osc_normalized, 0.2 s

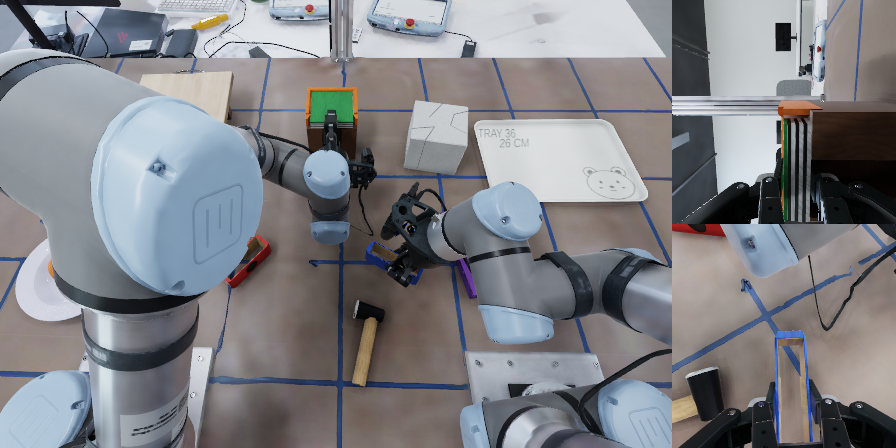R 289 -108 70, 18 32 -93, 87 -49 0, 30. L 631 26 122, 100 1 0, 0 0 -100, 22. Camera 4 -2 725, 49 2 -87, 2 -100 -1

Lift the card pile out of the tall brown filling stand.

[0.000, 0.000, 0.000, 0.000, 0.000, 0.000, 1.00, -0.005, 0.003, 0.015, 0.007, -0.008, 0.000, 1.00]
